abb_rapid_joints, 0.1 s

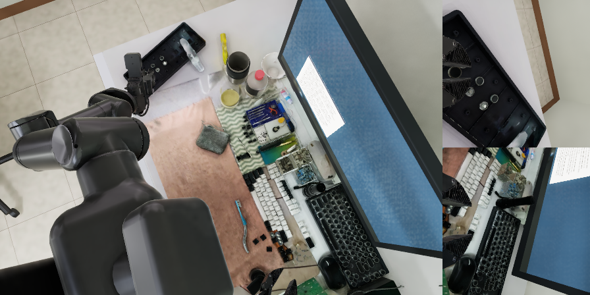R joints 38 -86 37 -137 -41 -16 -40, 245 -198 230, 74 35 -57, 43 -90 0, 38. L joints 45 22 21 -93 69 -2 36, 98 636 49, 24 66 -71, 94 -35 0, 15. Camera 144 23 1199, 8 20 -98, 92 -40 0
T_ROB_R: MoveAbsJ [38.5,-86.0,36.9,-136.9,-40.7,-15.8,-39.9], vmax, fine, tool0;
T_ROB_R: g_MoveTo 38.4;
T_ROB_L: MoveAbsJ [45.0,21.6,21.2,-93.2,69.0,-1.9,35.9], vmax, fine, tool0;
T_ROB_L: g_MoveTo 15.1;

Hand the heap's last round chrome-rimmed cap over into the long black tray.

T_ROB_R: MoveAbsJ [38.9,-86.8,37.0,-136.2,-41.0,-16.9,-39.7], vmax, fine, tool0;
T_ROB_R: g_MoveTo 39.7;
T_ROB_L: MoveAbsJ [43.6,21.4,20.6,-91.2,68.5,-2.5,35.0], vmax, fine, tool0;
T_ROB_L: g_MoveTo 0.0;
